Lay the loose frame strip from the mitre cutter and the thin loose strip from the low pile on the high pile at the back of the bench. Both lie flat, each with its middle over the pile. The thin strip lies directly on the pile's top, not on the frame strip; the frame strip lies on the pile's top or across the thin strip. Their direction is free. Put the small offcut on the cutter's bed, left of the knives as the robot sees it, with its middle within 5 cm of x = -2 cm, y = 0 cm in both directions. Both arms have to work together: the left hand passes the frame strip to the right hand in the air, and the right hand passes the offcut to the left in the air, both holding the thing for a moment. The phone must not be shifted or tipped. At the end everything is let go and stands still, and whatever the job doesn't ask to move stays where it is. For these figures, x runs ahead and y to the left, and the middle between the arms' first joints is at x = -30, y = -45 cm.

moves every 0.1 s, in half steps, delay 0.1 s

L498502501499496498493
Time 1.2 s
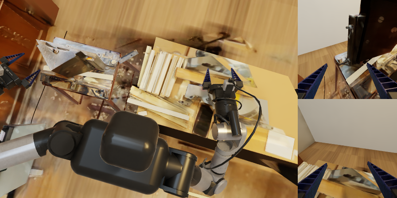C586 R580761303497528596600501503104e571770181 L372760310569527568571498429103e358708215

L495504505499490496493
L490508507496482493490
L487510511493474490493
L484512514493470488490
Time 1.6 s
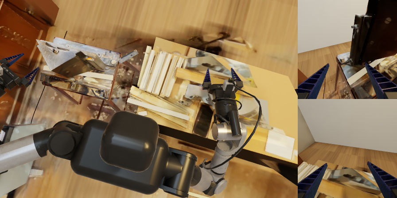C586 R580761303497528596600501503104e571770181 L370761312562526574577493437093e358708213

L484512514494468486493
L482514513492466483490
L484514514492466483493
L484512514494466486489
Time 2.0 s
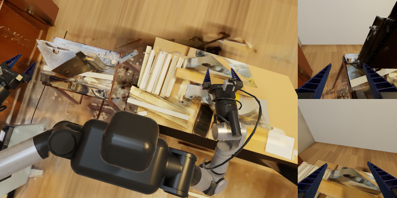C586 R580761303497528596600501503104e571770181 L366763315545524586589482458081e360709206

L484512514494466486493
L484512514492466485490
L485512515492466485493
L485510516494466486489
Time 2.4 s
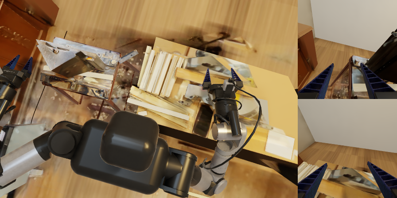C586 R580761303497528596600501503104e571770181 L361766318524526594594471484069e363711200

L487510517494468484492
L487508517494468484490
L485508516494466484493
L486508519496466484490
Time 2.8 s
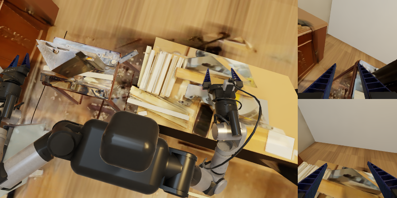C586 R580761303497528596600501503104e571770181 L356769321502530595592461510056e364717196

L488508520496468486493
L491506516492470485495
L494506513490470483500
L500506506487476482500
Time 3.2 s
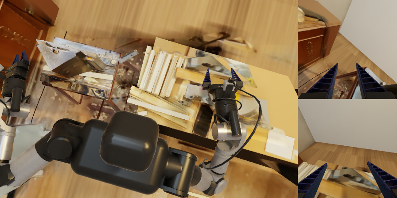C586 R580761303497528596600501503104e571770181 L352772323485535592583454531048e366727195

L508504500481484480500
L515504492474490480500
L516506486471490479500
L515506484469492479500
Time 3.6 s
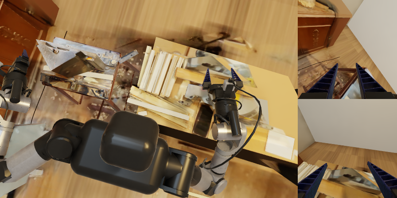C586 R580761303497528596600501503104e571770181 L354774323479554582568448552047e362722201

L515506485468492481500
L509506484470490481500
L513506485471490479500
L511506484471490479500
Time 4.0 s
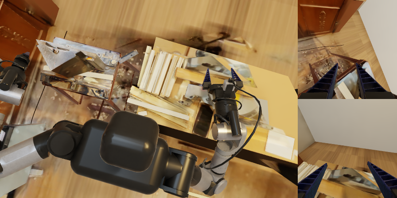C586 R580761303497528596600501503104e571770181 L358776319485574566555451567047e359707210

L510504486471492479500
L510504486471492479500
L510504486471490479500
L504502493482494489500
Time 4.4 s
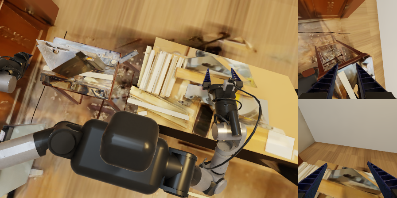C586 R580761303497528596600501503104e571770181 L361777315495588547543459580047e358702218

L502502494484494489500
L510504488480494484500
L505500497488496490500
L502500499490496493500
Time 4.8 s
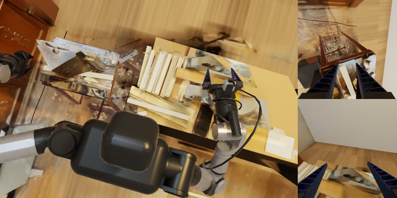C586 R580761303497528596600501503104e571770181 L363778313502594535536466587047e358701225

L508504494484494489500
L507502496485496487500
L505504495486496490500
L505504497486496490500
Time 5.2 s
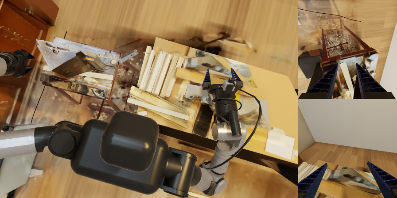C586 R580761303497528596600501503104e571770181 L364778312508596526531473591047e357700230

L507502496486496490500
L505502497486494490500
L507504498486496490500
L507504498486496490500
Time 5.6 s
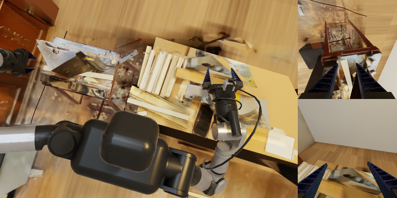C586 R580761303497528596600501503104e571770181 L366779311515597517526480594047e358699237

L507502498486496490500
L505502497486496490500
L505504497486494490500
L505504497486494490500
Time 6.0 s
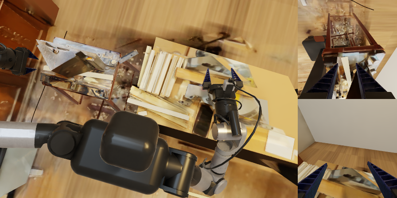C586 R580761303497528596600501503104e571770181 L368780311523597507522488597047e359699243

L507502498486496490500
L505502497486496492500
L505504497486496492500
L503504497488496492500
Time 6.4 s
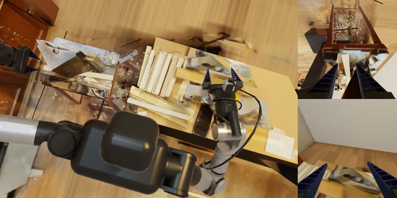C586 R580761303497528596600501503104e571770181 L370780310530595499518496598047e361699250

L501504496490496493500
L499504496495498496500
L497502497
hold
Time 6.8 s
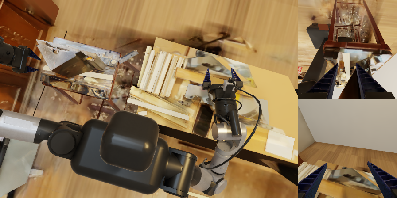C586 R580761303497528596600501503104e571770181 L371780310534594494516500599047e362699255

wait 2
R490504505499498502500e501502504
R460514518499488504500e499508518
R417524535496476505500e497514539
R375534545493464509500e498518558
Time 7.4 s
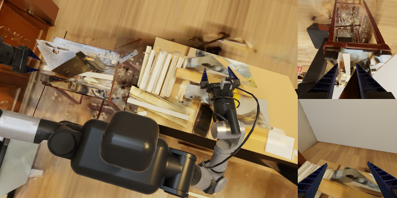C586 R575763306491528595600502509104e571771184 L370780310534594494516500599047e362699255

R334536550493452509500e496520574
R302536543492442506500e492518587
R276530528493436504500e489514597
R262526505494430500500e484508599
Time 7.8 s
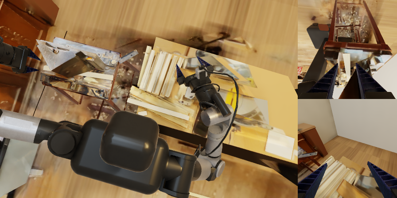C586 R540770315457532584590508543104e569774199 L370780310534594494516500599047e362699255

R257526476495424495500e481502603
R271528451497424489500e478494600
R295530431498426485500e476488593
R326534417499432483500e476484585
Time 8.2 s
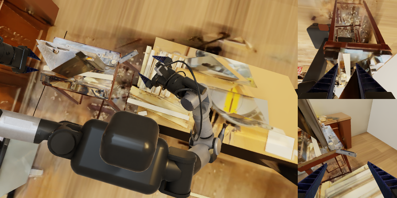C586 R492775308422538551556506582104e566775219 L370780310534594494516500599047e362699255

R362536415501440484500e477482573
R396534418501450484500e480482557
R431528437500462485500e484486543
R461518462500478492500e490490526
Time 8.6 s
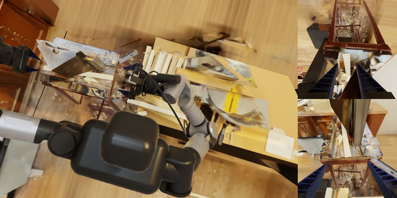C586 R466782292414547517520501598104e562772232 L370780310534594494516500599047e362699255

R487508486501492496500e497496510
hold
hold
hold
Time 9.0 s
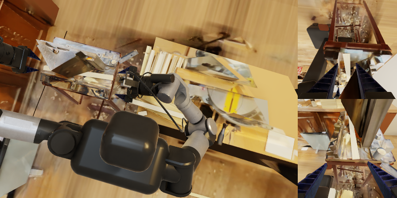C586 R463784289414549512514500599104e560771235 L370780310534594494516500599047e362699255

hold
R501502504500500500476
R500504506500500500476
R499508512500500500462
R498510516499500502474
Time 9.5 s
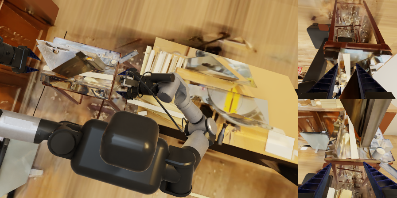C586 R463784290414550512514500599076e560770235 L370780310534594494516500599047e362699255

R498512516498500501462
R498512516498500499474
R496512515500500500463
R497512518499500502475
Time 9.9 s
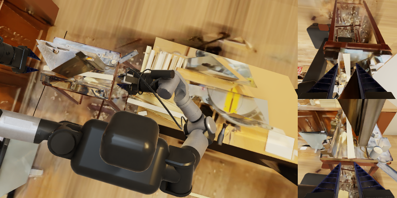C586 R463787293414550512513500599028e559770236 L370780310534594494516500599047e362699255

R496516515499500502478
R494516515500500500490
R485524510
R479528507
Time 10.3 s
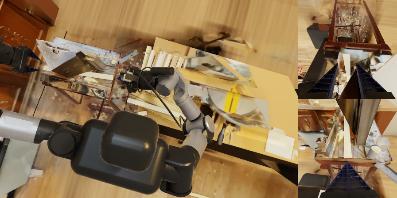C586 R462790296414550512513499599000e557771237 L370780310534594494516500599047e362699255

R475522501
R474514503
R472504502
R472500504
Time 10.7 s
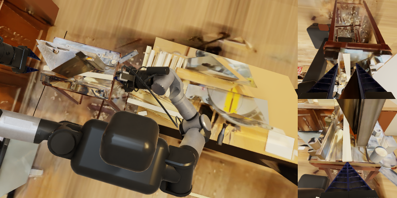C586 R458793297414550512513499599000e554772238 L370780310534594494516500599047e362699255

R500500500
R500500500500500500500
R499504498
R502502499
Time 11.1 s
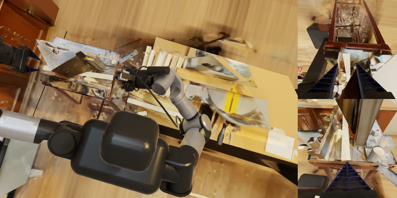C586 R459793298415550512513499599000e555771238 L370780310534594494516500599047e362699255

R504502499
hold
hold
R499496496498500501500
R498492491497500503500
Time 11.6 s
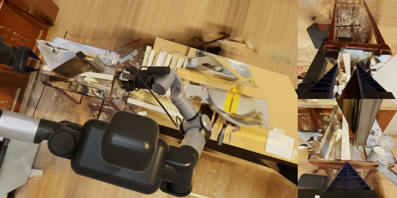C586 R459793298414550512514499599000e555771238 L370780310534594494516500599047e362699255

R491494495
R484500498
R477500502
R476500504
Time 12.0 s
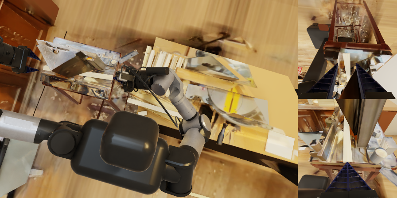C586 R457792297414549512513500599000e554772238 L370780310534594494516500599047e362699255

R482500503e502490513
R485500502e506488514
R489502503
R485502500
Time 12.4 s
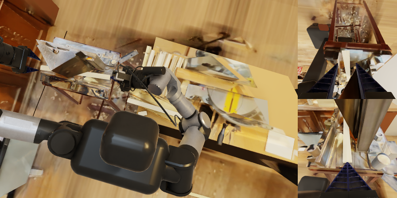C586 R454792297414549512514500599000e553770240 L370780310534594494516500599047e362699255

R489500501
R489500503
R486500504
R485500502e502490513
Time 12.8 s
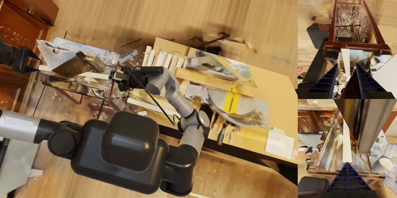C586 R452792298414549512513500599000e552770241 L370780310534594494516500599047e362699255

R492500500e507490510
hold
hold
hold
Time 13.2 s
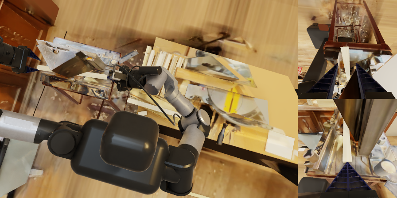C586 R450792298414549512513500599000e553769243 L370780310534594494516500599047e362699255

hold
R506494500
R515490498
R531486494500500500514
R540484491499500498506
R548492485500502494505
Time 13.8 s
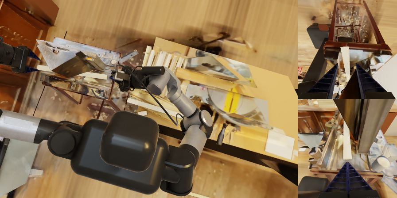C586 R454790297414550511514501599005e556768242 L370780310534594494516500599047e362699255

R550496477500502494500
R552504471498502491505
R550506471497504489505
R550506471499504489506
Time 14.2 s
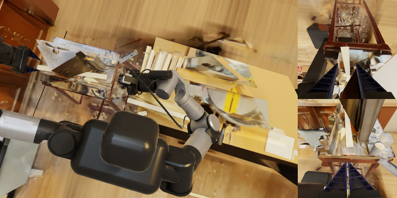C586 R465790292417555512515501599008e564767238 L370780310534594494516500599047e362699255

R550506471499502489500
R552508471497502489506
R550506471496502491505
R551508469498504491506
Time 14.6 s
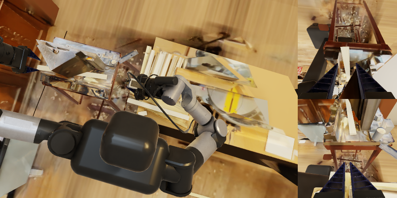C586 R475791287422561513518501598015e571764233 L370780310534594494516500599047e362699255

R551508469499504489500
R552508469497502489506
R552506471499502489505
R552508471499504489506
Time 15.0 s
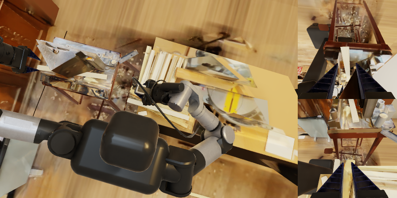C586 R486793281427567514520501598022e578761227 L370780310534594494516500599047e362699255

R551508469497502489500
R551508469497502489506
R550508471499504489505
R551508469496504491506
